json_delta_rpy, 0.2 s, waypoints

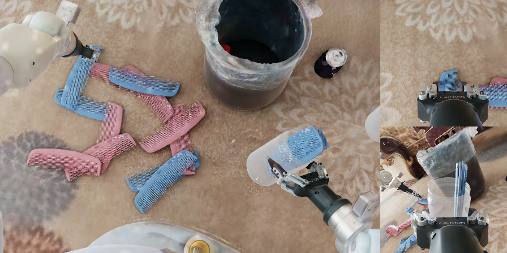R 426 -81 154, 48 79 -37, 62 -61 -50, 86. L 517 499 12, 32 1 -95, 4 -100 0, 48. Camera 107 6 1215, 26 12 -96, 41 -91 0

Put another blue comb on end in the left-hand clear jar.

{"right": {"position": {"x": -0.2, "y": -0.5, "z": -0.6}, "rotation": {"roll": -0.1, "pitch": -0.3, "yaw": -0.1}, "grip": 0.44}, "left": {"position": {"x": 0.0, "y": 0.0, "z": 20.0}, "rotation": {"roll": 0.2, "pitch": 0.7, "yaw": 0.3}, "grip": 0.04}}
